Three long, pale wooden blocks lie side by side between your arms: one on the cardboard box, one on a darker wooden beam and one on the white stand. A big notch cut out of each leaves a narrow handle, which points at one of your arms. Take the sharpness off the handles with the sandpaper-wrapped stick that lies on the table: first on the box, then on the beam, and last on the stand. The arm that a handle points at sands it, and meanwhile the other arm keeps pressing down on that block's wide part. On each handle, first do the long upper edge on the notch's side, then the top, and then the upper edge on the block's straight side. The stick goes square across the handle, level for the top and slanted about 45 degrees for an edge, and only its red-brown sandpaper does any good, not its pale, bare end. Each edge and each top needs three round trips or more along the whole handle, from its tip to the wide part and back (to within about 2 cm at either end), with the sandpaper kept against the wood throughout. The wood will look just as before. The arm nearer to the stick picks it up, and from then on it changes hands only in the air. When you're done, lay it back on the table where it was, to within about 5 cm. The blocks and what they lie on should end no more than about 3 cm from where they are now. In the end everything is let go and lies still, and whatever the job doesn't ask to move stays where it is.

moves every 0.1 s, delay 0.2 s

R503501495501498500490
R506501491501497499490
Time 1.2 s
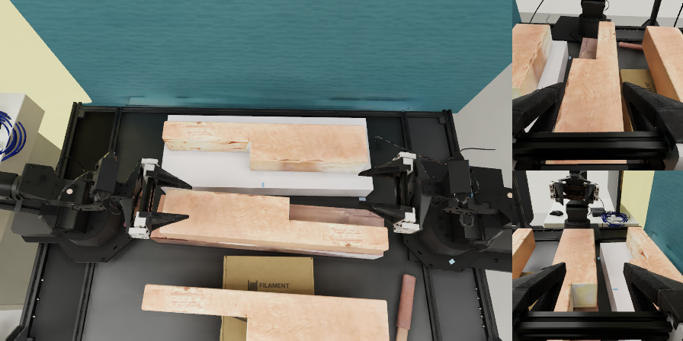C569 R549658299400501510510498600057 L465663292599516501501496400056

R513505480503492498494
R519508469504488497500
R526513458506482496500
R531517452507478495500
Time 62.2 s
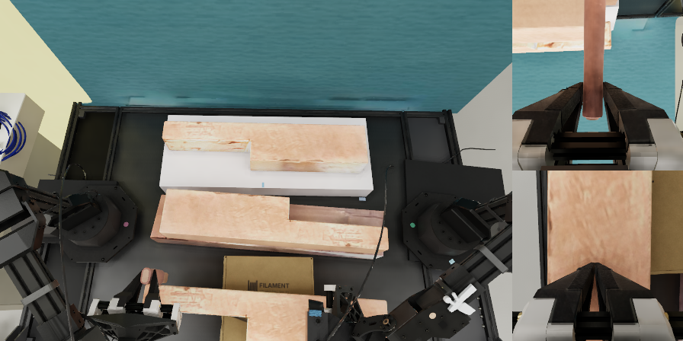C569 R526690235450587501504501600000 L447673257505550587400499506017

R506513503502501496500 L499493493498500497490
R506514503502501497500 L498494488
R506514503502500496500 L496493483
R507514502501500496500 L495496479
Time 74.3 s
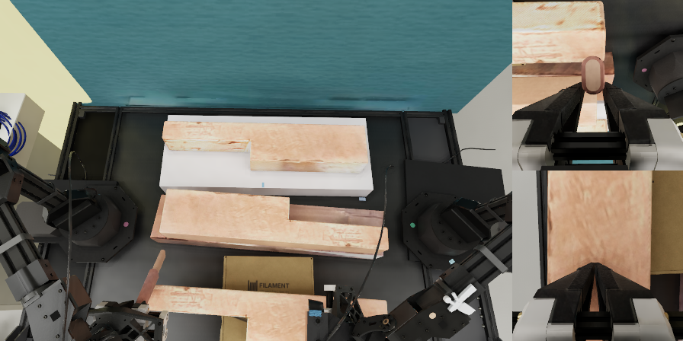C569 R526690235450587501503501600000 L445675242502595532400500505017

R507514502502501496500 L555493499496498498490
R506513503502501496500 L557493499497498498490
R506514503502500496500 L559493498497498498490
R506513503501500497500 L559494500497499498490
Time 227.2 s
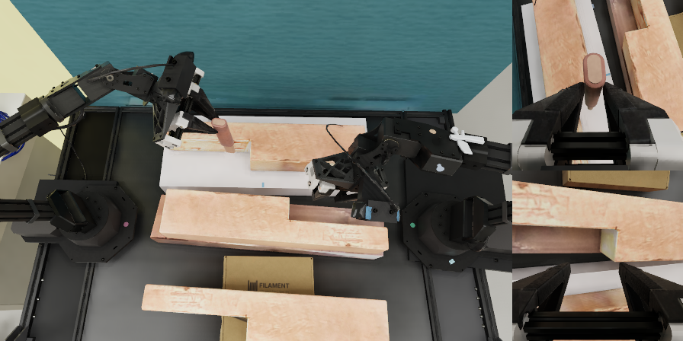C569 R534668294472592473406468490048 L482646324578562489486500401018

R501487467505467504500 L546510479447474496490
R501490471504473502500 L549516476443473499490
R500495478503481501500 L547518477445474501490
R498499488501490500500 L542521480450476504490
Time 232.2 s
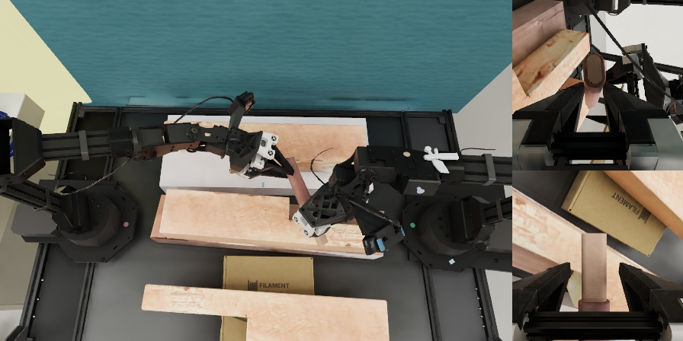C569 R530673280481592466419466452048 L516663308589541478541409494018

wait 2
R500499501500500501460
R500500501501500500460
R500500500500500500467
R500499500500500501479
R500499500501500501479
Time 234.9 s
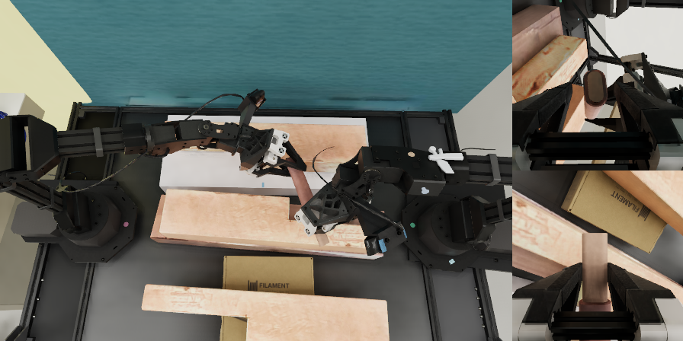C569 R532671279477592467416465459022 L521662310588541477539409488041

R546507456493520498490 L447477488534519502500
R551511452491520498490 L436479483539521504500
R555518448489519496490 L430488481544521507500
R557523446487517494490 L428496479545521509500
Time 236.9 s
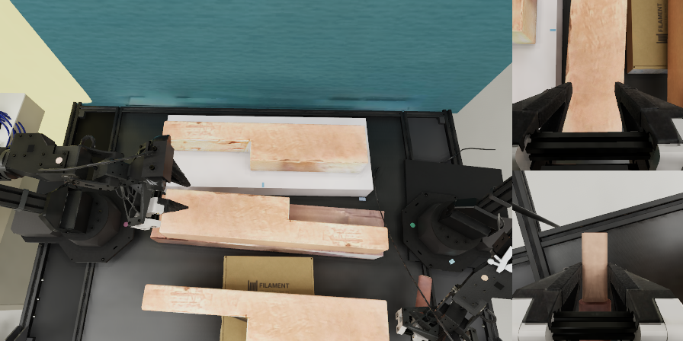C569 R590716223489587452404502526022 L466657293563578502502501400041

R505528506505500501490
R505521506504499500490
R504515506503499500490
R504511506
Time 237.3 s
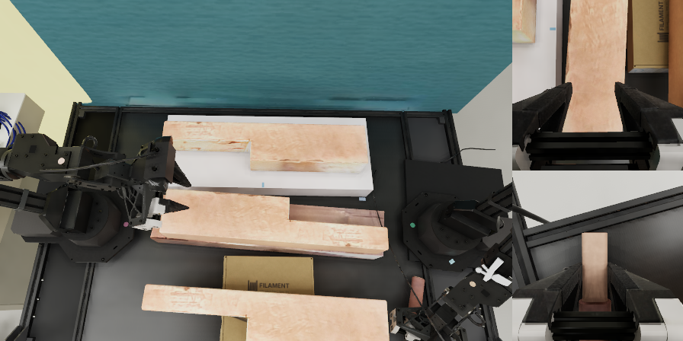C569 R590723223487588454404500527022 L466658293562578502502502400041

R504509507503500499490
R505508506503499499490
R505508506503499499490
R505508506
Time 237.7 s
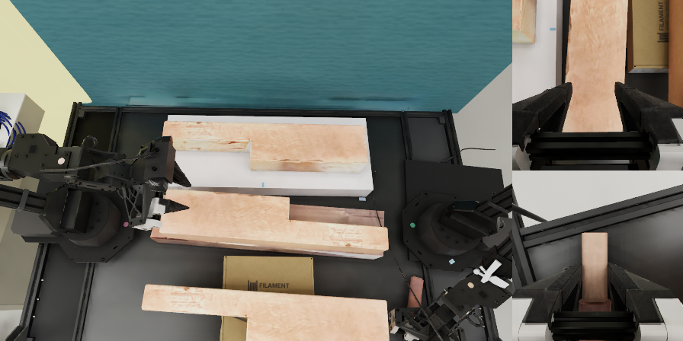C569 R590724223487588454404500527022 L466658293562578502502502400041

R503507505
R502504503
R500502501
hold
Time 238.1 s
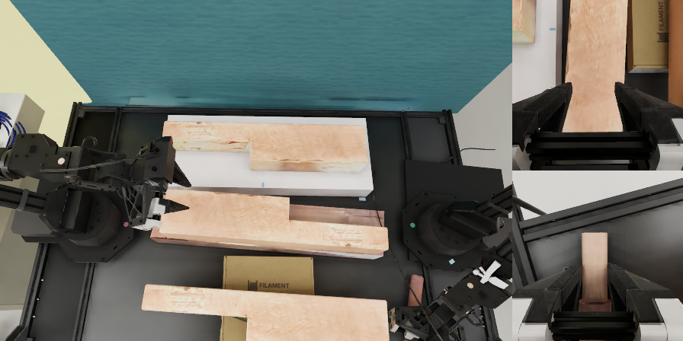C569 R590725224488589456403500526022 L466658293562578502502502400041

hold
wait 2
R501500501500500500523
R501500500500500500523
R500499499500500500519
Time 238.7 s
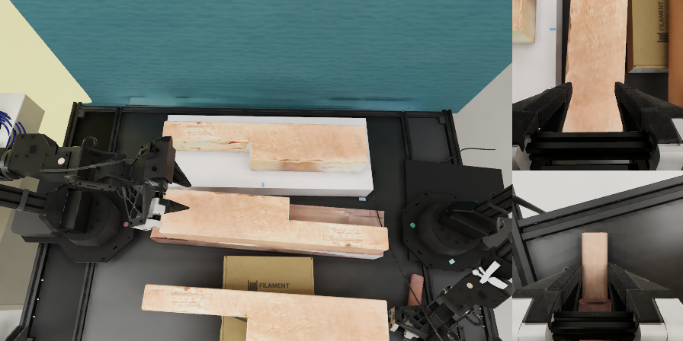C569 R591726224488589456404500526025 L466658293562578502502502400041

R500500500
hold
hold
hold
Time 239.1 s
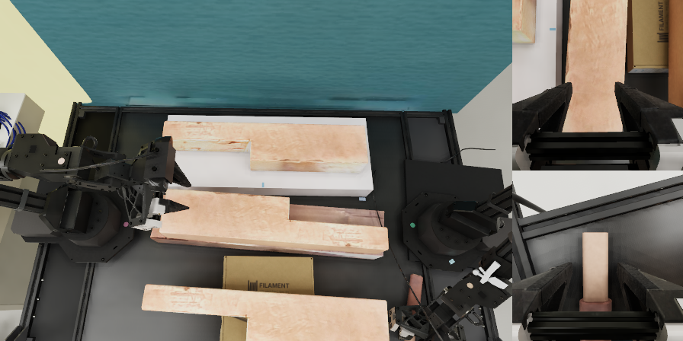C569 R591726224488589456403500526044 L466658293562578502502502400041

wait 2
R501493502
R502488505499500499500
R503475511498500498500
R504466517498501498500
R503460522
R504458524
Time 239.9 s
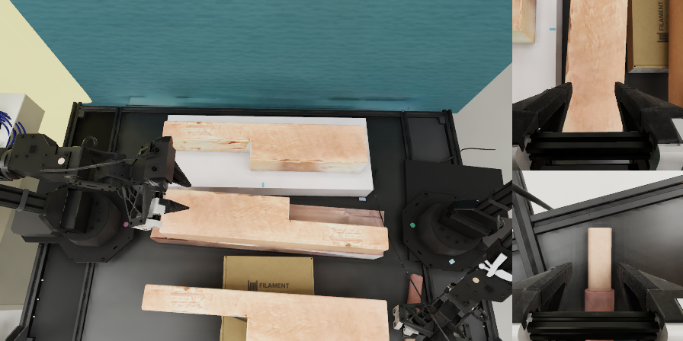C569 R592718227490589455404503526044 L466658293562578502502502400041

R503461522501500502500
R502464518501499504500
R499474510501500503500
R497483504
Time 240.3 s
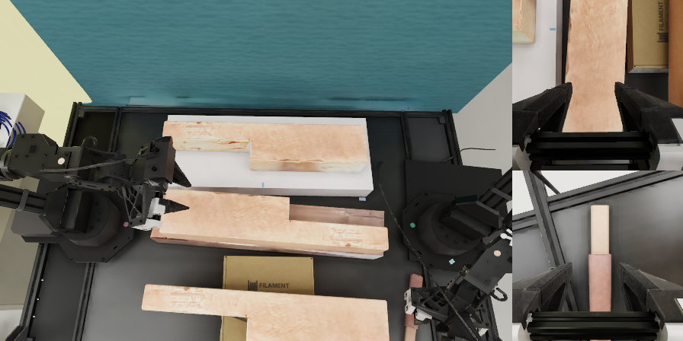C569 R595706235490589456403502526044 L466658293562578502502502400041

R497490500
R496493498
R496495498
R496495497
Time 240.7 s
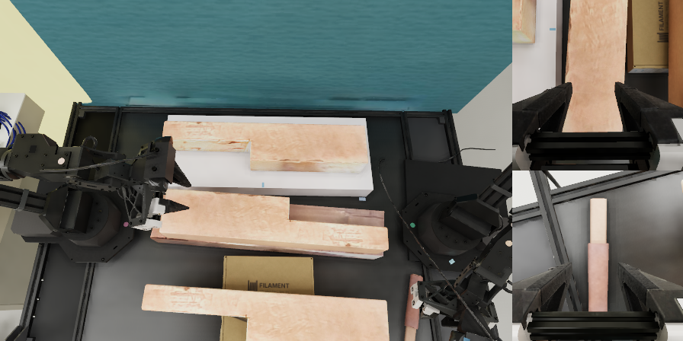C569 R595702237489590457403500525044 L466658293562578502502502400041

R496496497
R496496497
R497497498
R497498499
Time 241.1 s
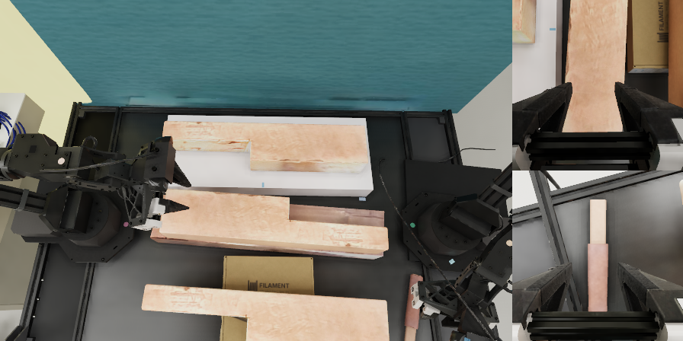C569 R595702237489589457403500526044 L466658293562578502502502400041

hold
hold
hold
hold
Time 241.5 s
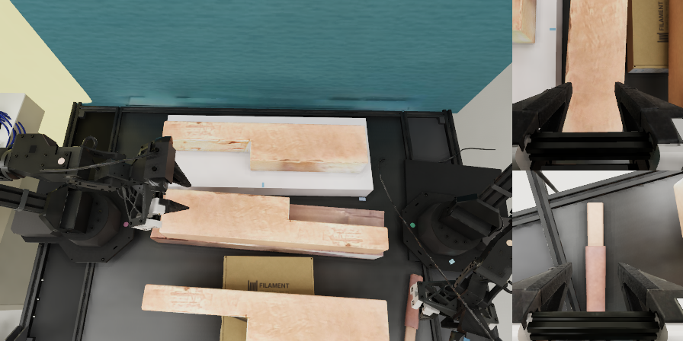C569 R594701236488589456404500527044 L466658293562578502502502400041

hold
hold
hold
hold
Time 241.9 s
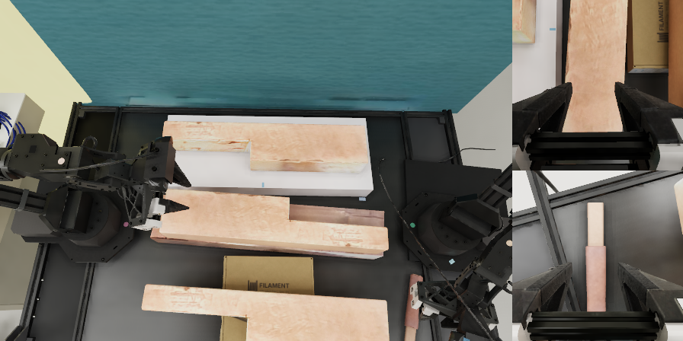C569 R594701236488589456404500527044 L466658293562578502502502400041

hold
hold
hold
hold
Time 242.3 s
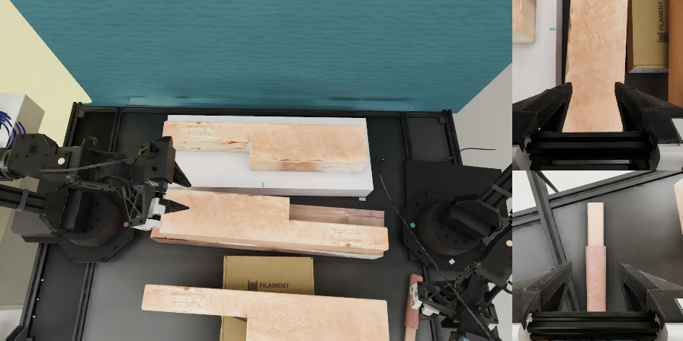C569 R594701236488589456404500527044 L466658293562578502502502400041

hold
hold
hold
hold
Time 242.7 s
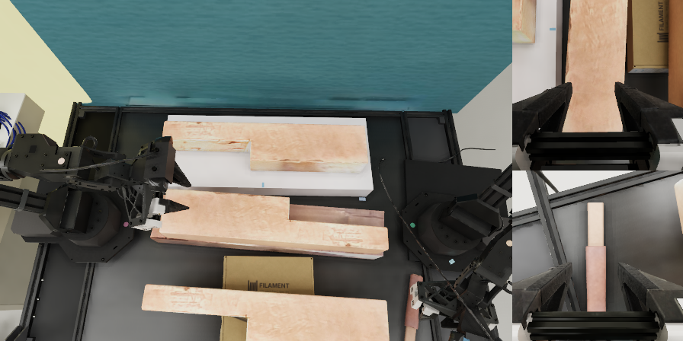C569 R594701236488589456404500527044 L466658293562578502502502400041

done
